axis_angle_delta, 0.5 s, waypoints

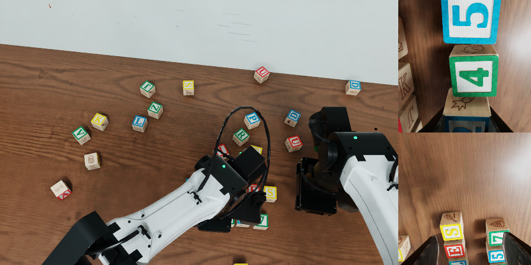R 355 -206 110, 2 1 -100, -100 6 -2, 50. L 315 -23 37, 3 -1 -100, -100 -3 -3, 29. Camera 134 9 777, 46 3 -89, 11 -99 3

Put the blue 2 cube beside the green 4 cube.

right position: 0.0 0.0 0.0; gripper: 5.0
left position: -0.3 0.2 -1.1; rotation: 0.55 0.83 0.00 1.8; gripper: 1.9
